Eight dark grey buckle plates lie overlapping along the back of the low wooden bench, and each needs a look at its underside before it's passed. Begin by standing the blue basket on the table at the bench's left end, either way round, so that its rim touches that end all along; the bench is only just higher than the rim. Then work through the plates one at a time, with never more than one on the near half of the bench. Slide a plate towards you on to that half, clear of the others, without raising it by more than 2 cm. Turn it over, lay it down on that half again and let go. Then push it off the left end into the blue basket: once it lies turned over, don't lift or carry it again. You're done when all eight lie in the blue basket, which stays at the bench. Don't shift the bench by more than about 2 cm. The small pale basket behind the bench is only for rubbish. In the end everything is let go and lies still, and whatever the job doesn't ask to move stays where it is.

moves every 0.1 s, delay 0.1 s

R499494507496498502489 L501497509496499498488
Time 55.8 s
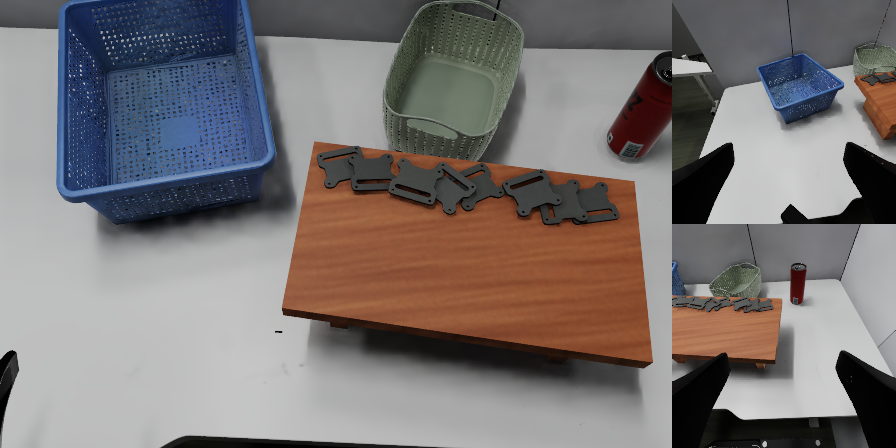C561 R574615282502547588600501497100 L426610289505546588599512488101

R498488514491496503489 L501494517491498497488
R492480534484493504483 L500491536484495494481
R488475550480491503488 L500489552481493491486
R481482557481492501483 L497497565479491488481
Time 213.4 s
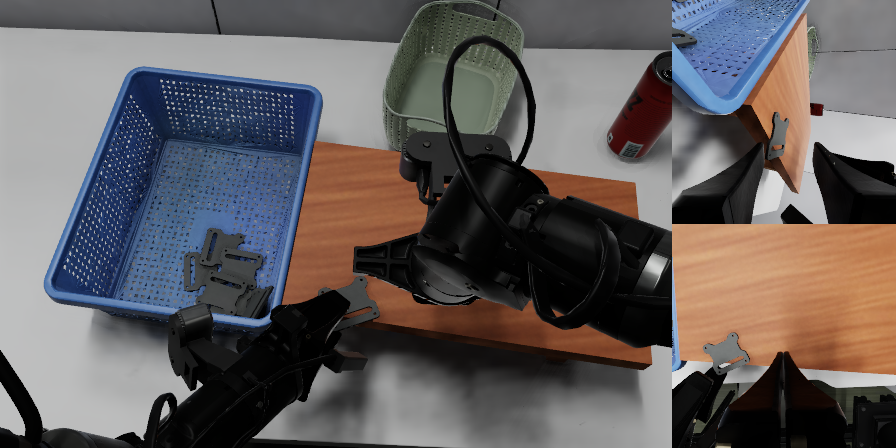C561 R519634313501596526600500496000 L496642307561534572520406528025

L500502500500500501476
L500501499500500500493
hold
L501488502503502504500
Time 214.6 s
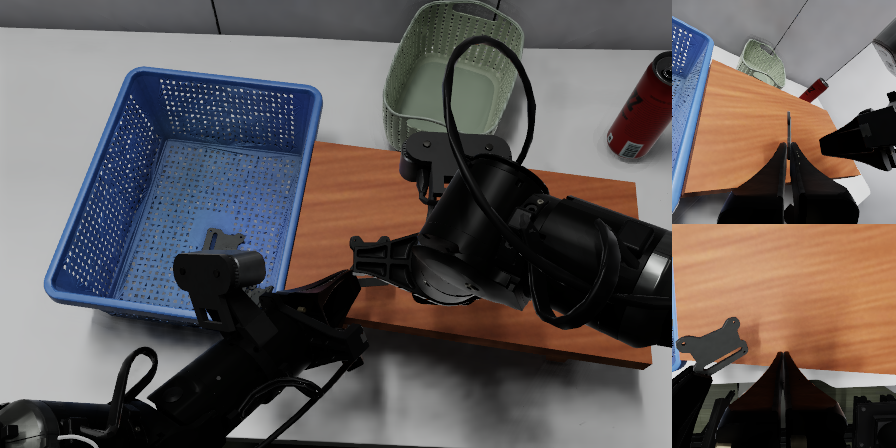C561 R519634313501596526600500496000 L500631312560534573575444464003

L500496499543523552499
L500496499543522552499
L500496499542522552499
L499498498542522552499
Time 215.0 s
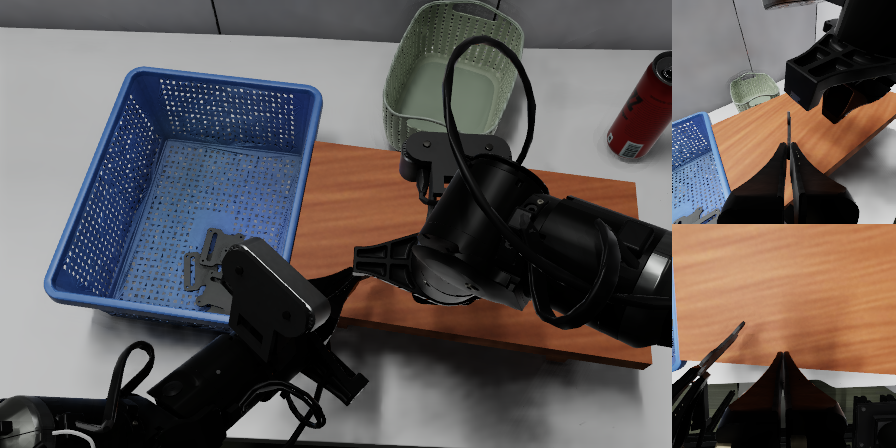C561 R519634313501596526600500496000 L501630311559533573572518433003

L498501497542522551499
L497506493540523550499
L494511490540522549499
L492518489533518541499
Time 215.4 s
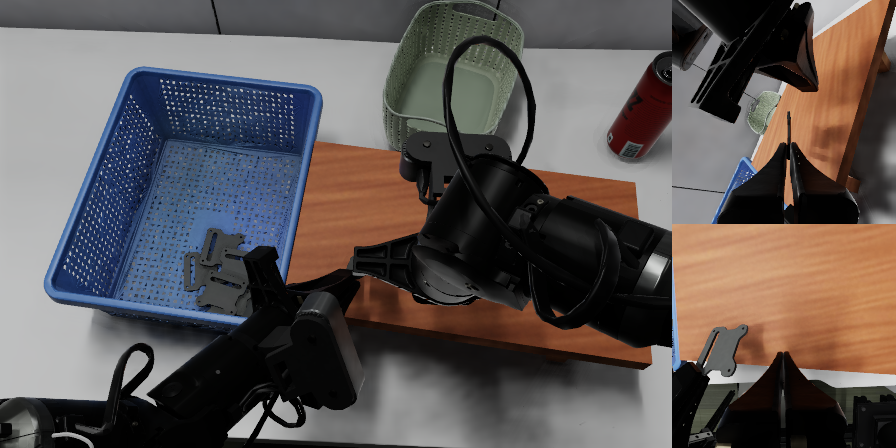C561 R519634313501596526600500496000 L501631310560532574526579445003

L492523489526514532499
L494524492517509521499
L496523493511507513499
R496501497500508501500 L498514495506504506499
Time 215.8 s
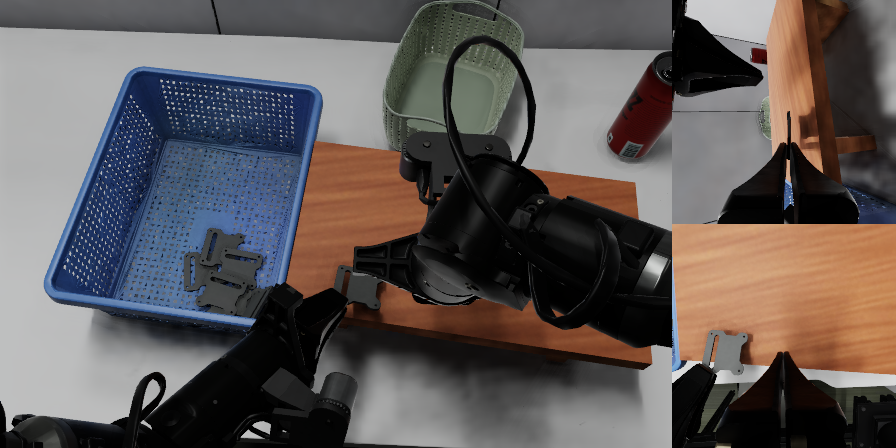C561 R519634313501596526600500496000 L499639307560532574489594469003

R492503494499516502500 L499506496503502502499
R488508492502523502500 L499504496500501501540
R486513490504526501500 L498504496499501501540
R487521491497525501500 L497504497499501501540
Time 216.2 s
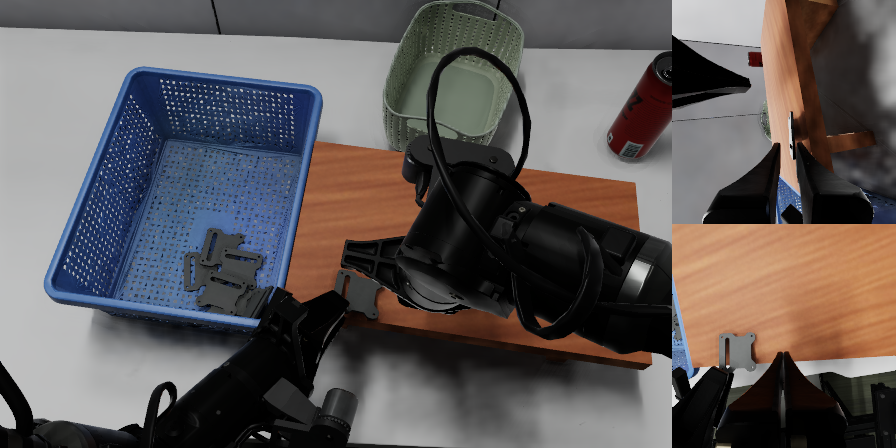C561 R517635310503596527597504477000 L499641306561530574485595474023

R488525493488523503500 L497503497499501501525
R492528495487515503500 L491499490499503500511
R495529496489510503500 L484495483499505500500
R497524498494505501500 L478492480499507499500
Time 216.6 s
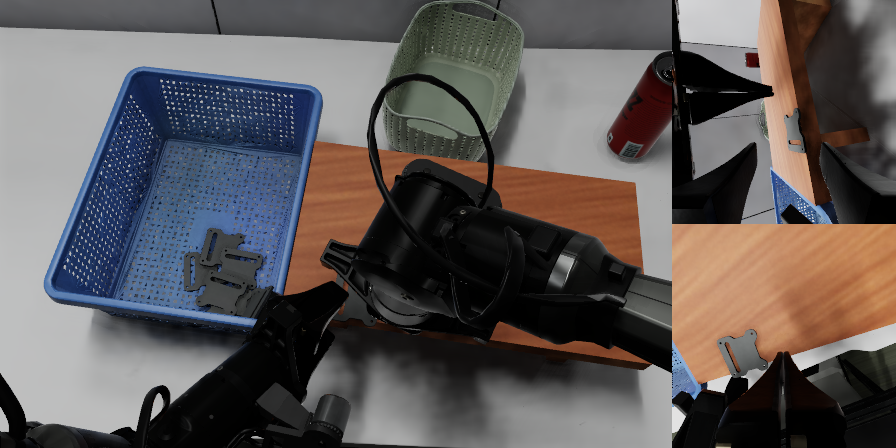C561 R513642307505598517589503455000 L497641305561531573483595474057

R499520500497502501500 L475492481499508500500
R500514500 L483495487499506500500
R500510500 L492498493500503501500
R500508500 L498499498
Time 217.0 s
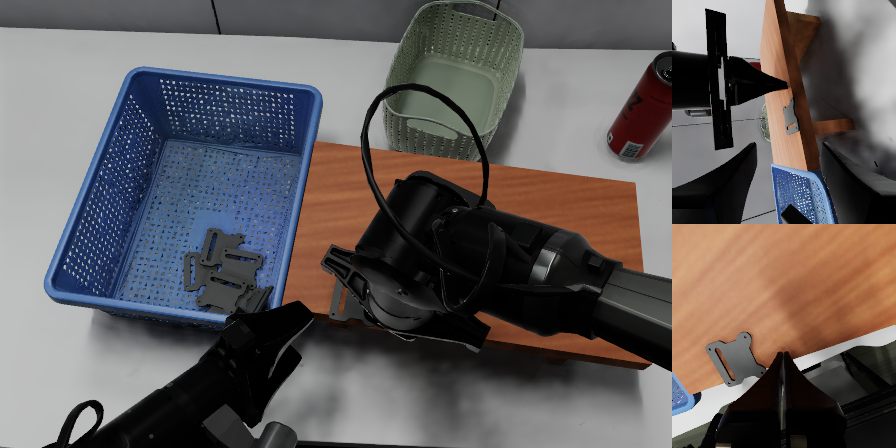C561 R513646307504599514588503453000 L491639299567531568482595474057

R501507500
R501507500
R501507500
R501506500
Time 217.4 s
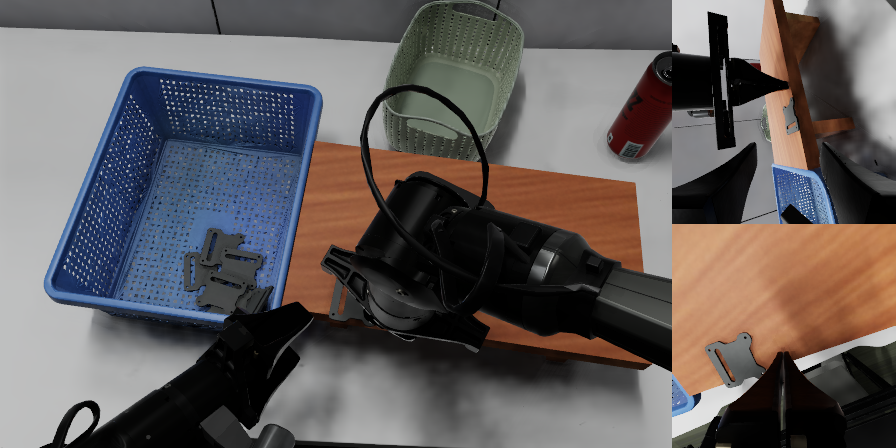C561 R513646307504599513588503452000 L490639299567531568482595475057

R500504500
hold
hold
hold
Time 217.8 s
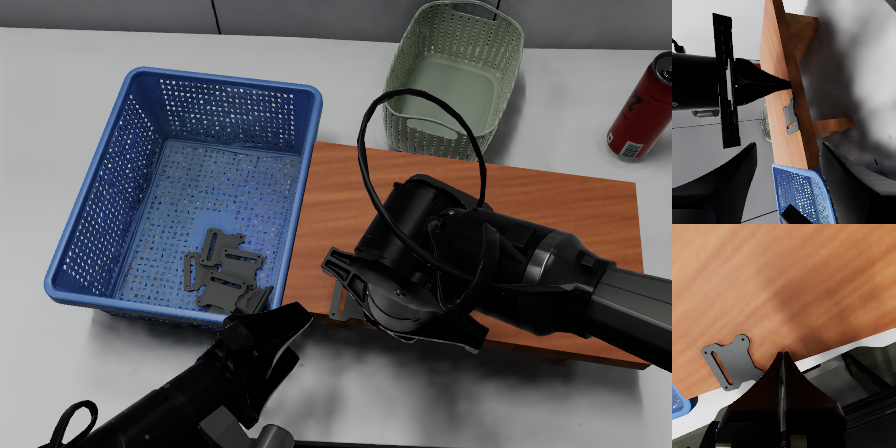C561 R513647307504599513588503452000 L490639299567531567481595475057

R499499500 L499499493494498495500
R498496500 L498499485488495491500
R493495502500494499500 L497499474477490483500
R488495503500489499500 L495500468469485477500
R483495505502489499500 L494501472461480469500
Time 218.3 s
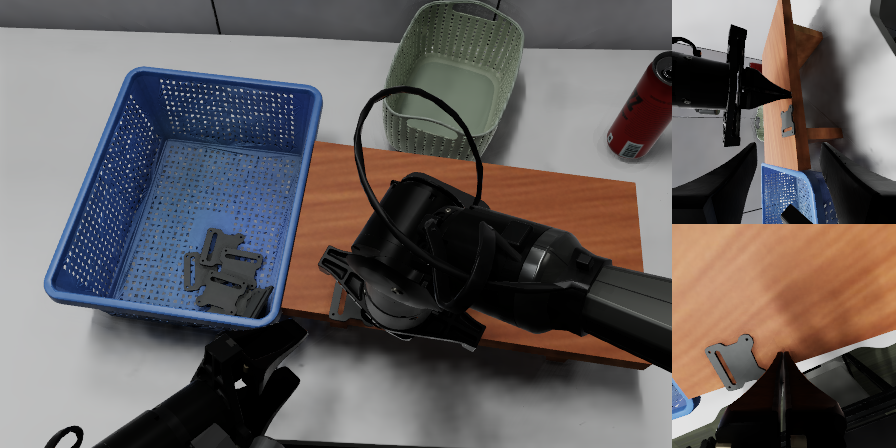C561 R512647308503599513589503454000 L490638293567534566494591460057

R482496505503491499500 L496501479457476463500
R481496506505495500500 L499498484456473459500
R482495508507497500500 L501495485456472457500
R481495510508495500500 L501494488457471455500
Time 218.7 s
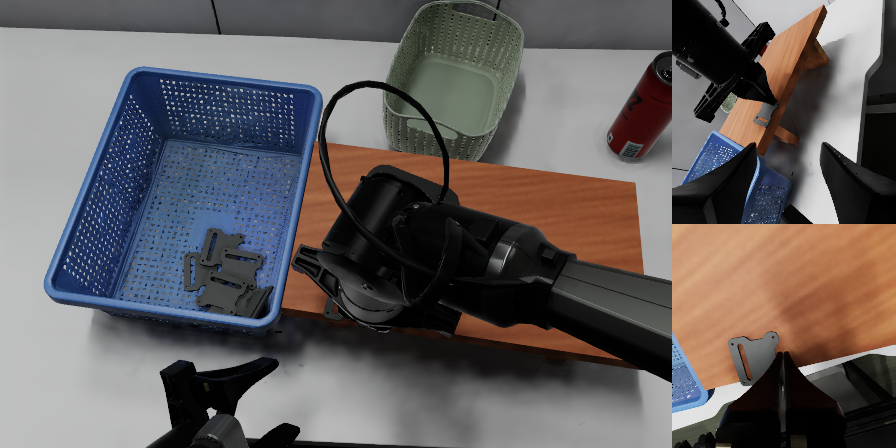C561 R506647310502599516592504462000 L487639285563542565543550425057

R479495511508493499500 L501495490457470455500
R477495512509491499500 L501495492457470455500
R476495513509489500500 L501496493458470455500
R476494514508488500500 L501497494458470455500
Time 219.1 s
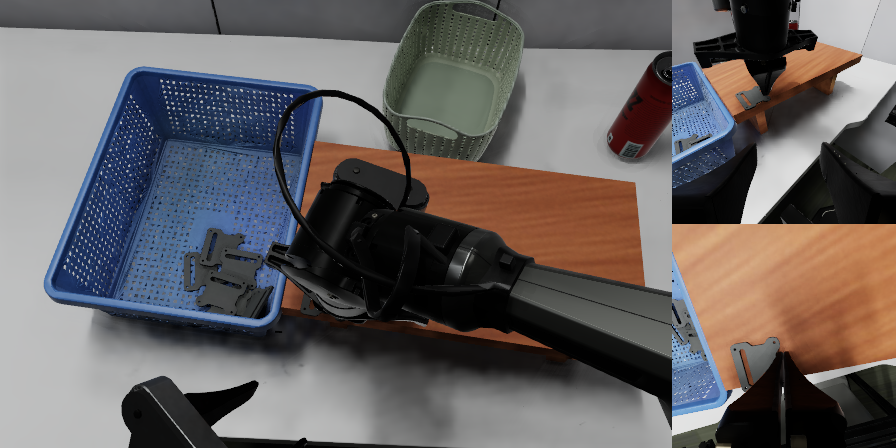C561 R500647314503597524595505468000 L485639282562545564576483437057

R475494515508487500500 L502498495458469456500
R474495516508486500500 L502500496459469456500
R474495516508486500500 L502500497459469456500
R474495515508486500500 L502500498462471459500
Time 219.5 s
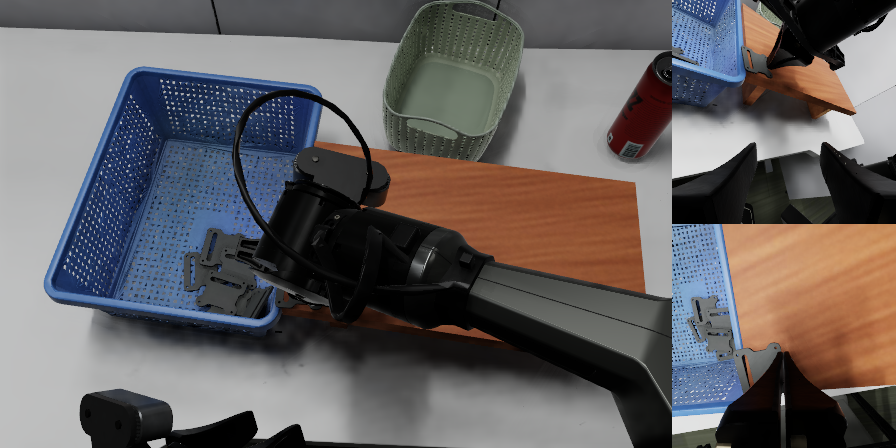C561 R494646318500596529598506479000 L484640281562546563571432480057

R474495514508487501500 L502500499465474462500
R476495513508486501500 L502500500474480471500
R478494512508485502500 L503500501482485478500
R483491509508482502500 L503499501492491488500
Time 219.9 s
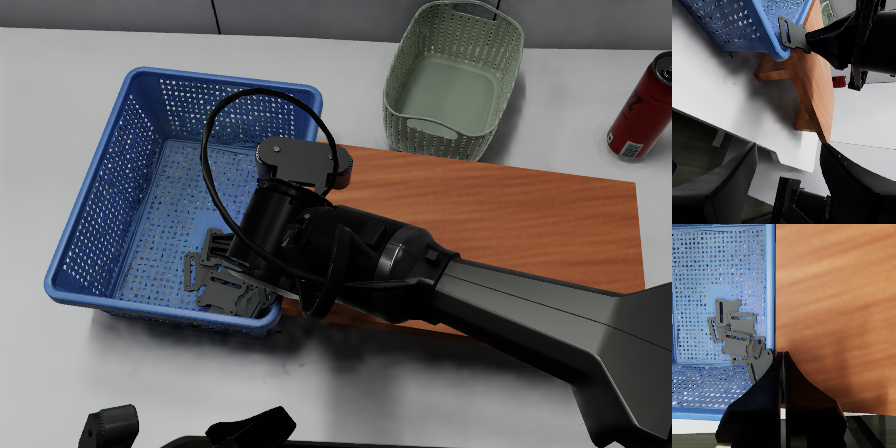C561 R486647323495593536600508494000 L483642280562547562535412532057

R486489507507480502500 L503497500498496494500
R493483504507483501514 L503496500
R499475503508486502507 L503497500
R520467497508493501526 L503497501
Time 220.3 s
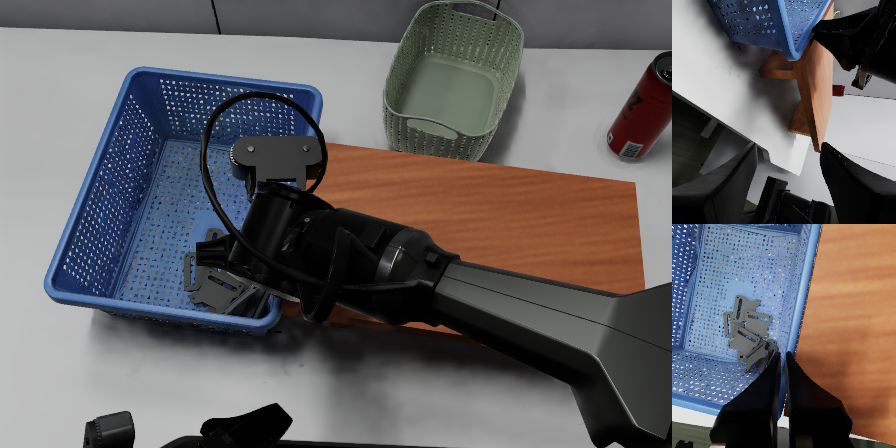C561 R483645324488592538599509511006 L483643280562547563530412536057

R538463493508497501523 L503497501
R557463489507501499537 L503497500
R566465488506503499526 L503498500
R570467488506505499516 L502499500
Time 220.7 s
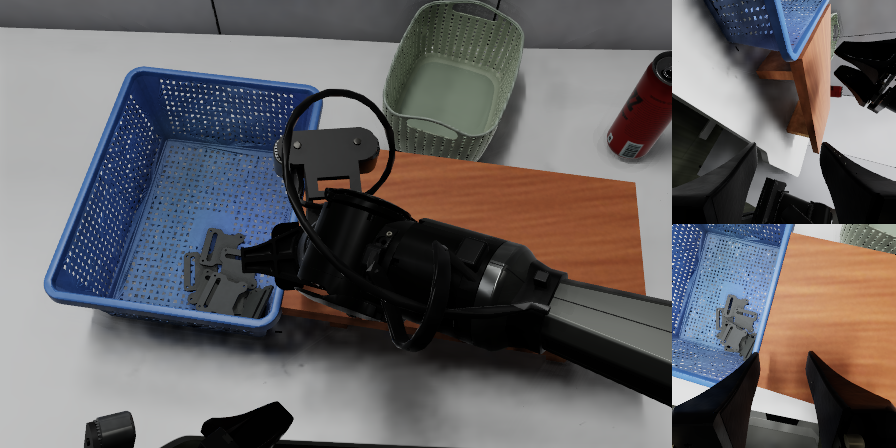C561 R496636321487589543599507515049 L483642281562546564530411535057

R572470487507505498505
R574472486507505497500
R576474485507505496500
R574478486506506496500
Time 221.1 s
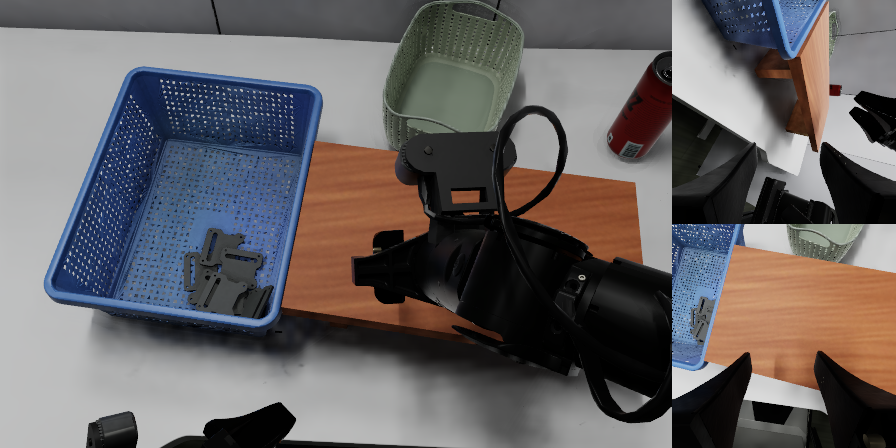C561 R519627315490587549599506510059 L484642280562545564530411534057

R571480486506505495500
R556485489505503495500
R543489492504502496500
R525493497503501497500
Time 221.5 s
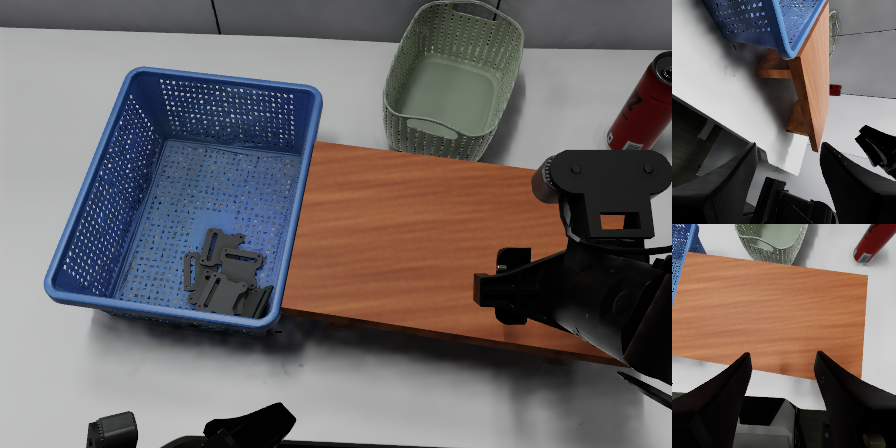C561 R542621309496584554600502504059 L484642280562545564530411534057

R513495499
R507496500
R505495501
R505495501
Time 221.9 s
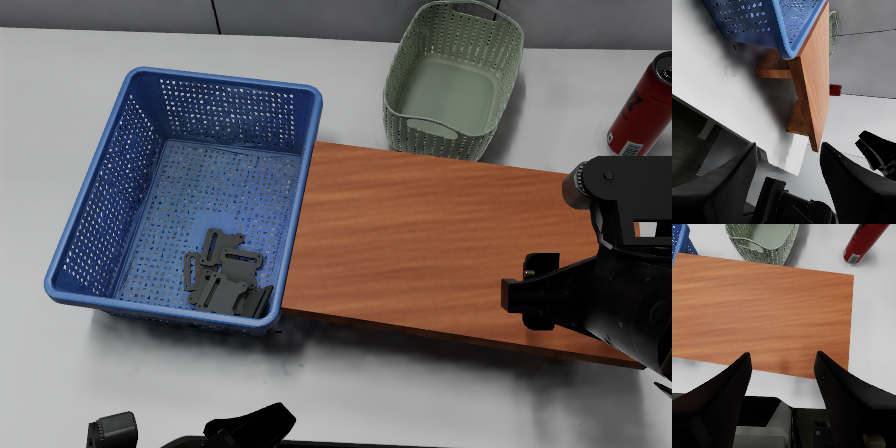C561 R544621309497584554600501504059 L484642280562545564530411534057

R505495501
R504496501
R502497501
hold
hold
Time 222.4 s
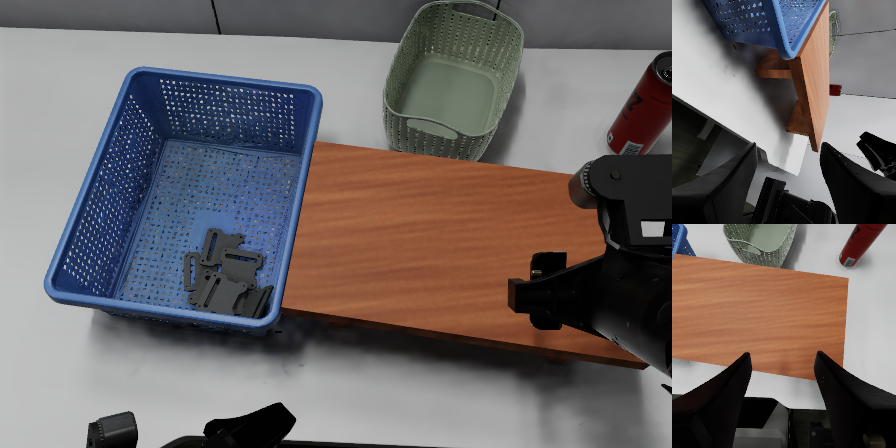C561 R545620309498584555600500504059 L484642280562545564530411534057

hold
hold
hold
hold
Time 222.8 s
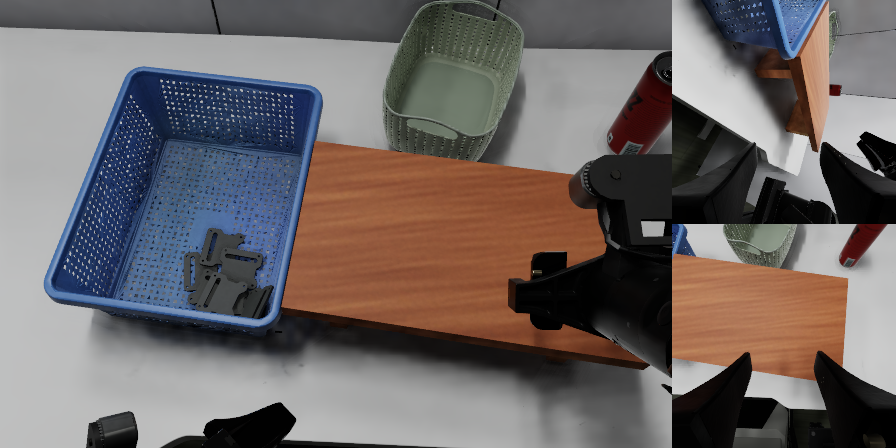C561 R545620309498584555600499504059 L484642280562545564530411534057

hold
hold
hold
hold
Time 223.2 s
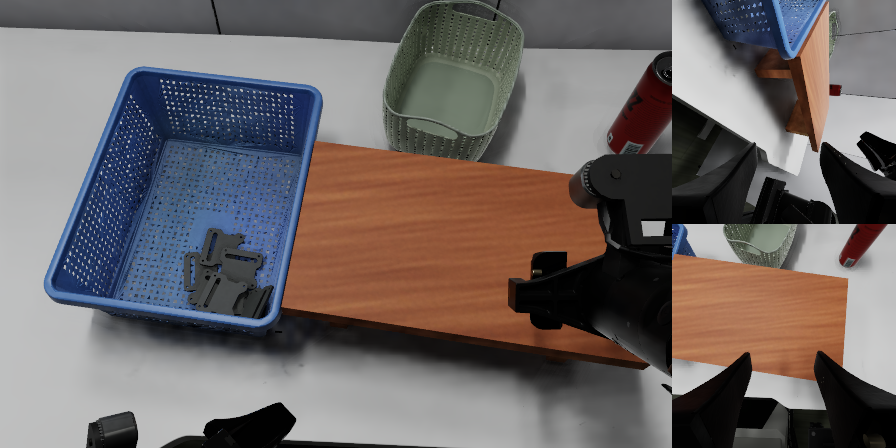C561 R545620309498583555600500504059 L484642280562545564530411534057

hold
hold
hold
hold
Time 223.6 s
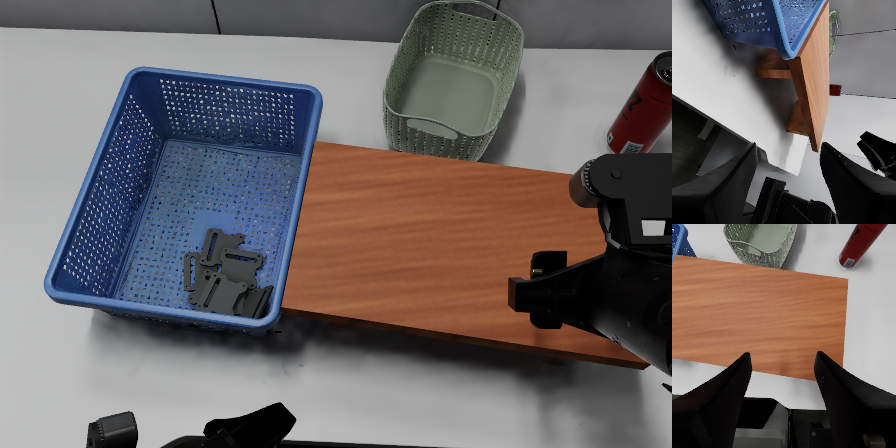C561 R545620309498583555600500504059 L484642280562545564530411534057

done
